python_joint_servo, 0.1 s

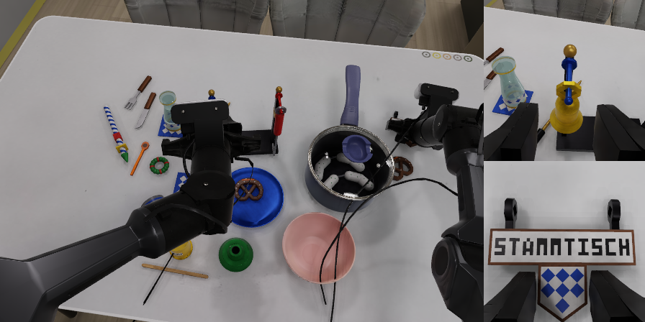R joints -5 149 -134 -1 50 3, 617 -355 21, 48 -6 -88, -13 -99 0, 34. L joints -42 114 -85 72 49 -98, 472 68 183, 86 18 -48, 20 -98 0, 36. Camera 116 -37 698, 49 7 -87, 14 -99 0
right.servo_j([-0.089, 2.605, -2.338, -0.021, 0.876, 0.052])
right.gripper.move(0.034)
left.servo_j([-0.729, 1.985, -1.489, 1.252, 0.853, -1.713])
left.gripper.move(0.036)

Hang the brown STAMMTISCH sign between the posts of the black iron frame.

right.servo_j([-0.080, 2.440, -2.148, 0.029, 0.779, 0.015])
right.gripper.move(0.000)
left.servo_j([-0.729, 1.893, -1.482, 1.153, 0.824, -1.580])
